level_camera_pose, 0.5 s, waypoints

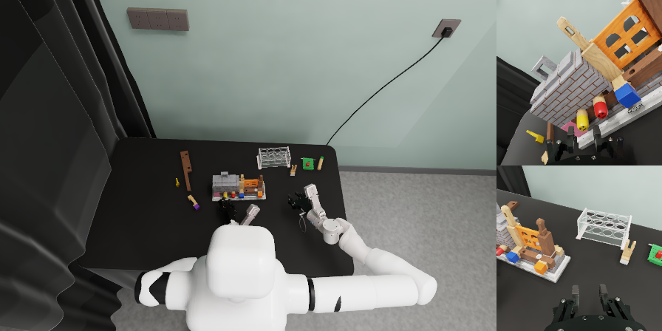R 235 1168 580, -42 42 80, 88 0 47, 29. L -69 1244 585, -24 19 95, 70 71 4, 27. Camera 1309, 2 85 53, 100 -3 0
R559792395458542580588500547029 L483811396476519595570571504027

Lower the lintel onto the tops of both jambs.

R559792395458542580588500547030 L483810394476519595571571504028
